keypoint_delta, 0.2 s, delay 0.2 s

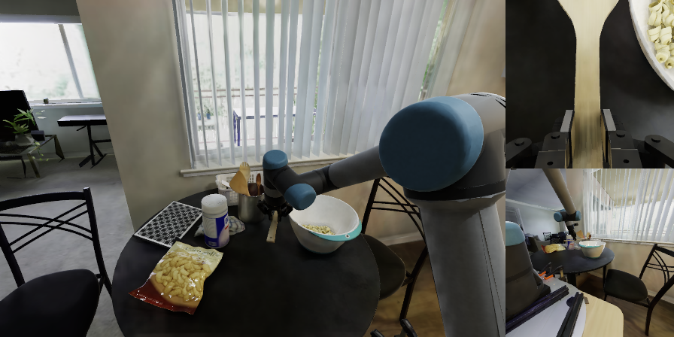R 85 553 767, 6 95 30, 98 0 -20, 19. Camera 744, 0 41 91, 100 0 0

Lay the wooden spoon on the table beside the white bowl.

R474626501511499500489499505
